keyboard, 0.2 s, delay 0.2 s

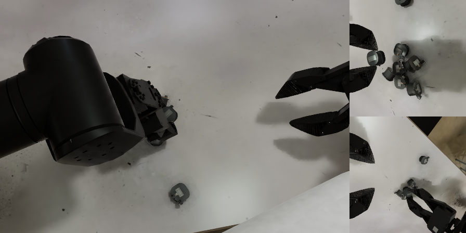R 185 669 234, -66 74 6, -51 -51 69, 48. L -16 750 250, 26 93 27, -42 -14 90, 30. Camera 827, 0 95 31, 100 0 0

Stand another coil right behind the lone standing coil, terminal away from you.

R> a33 r2 w2 k4 q8 j9 x1 L> a1 r10 s7 i1 q11 l14 x10
